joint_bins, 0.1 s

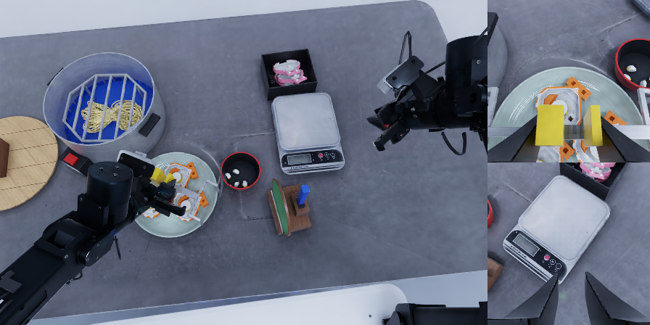R joints -8 89 86 -61 -24 -39, 368 -286 209, 45 34 -82, 60 -80 -1, 21. L joints -30 73 45 -14 0 0, 324 129 114, 62 -35 -70, -49 -87 0, 39. Camera 60 -22 763, 40 -2 -92, -10 -100 -2

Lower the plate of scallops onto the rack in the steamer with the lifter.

128 128 128 128 128 128 62 128 128 128 128 128 128 49
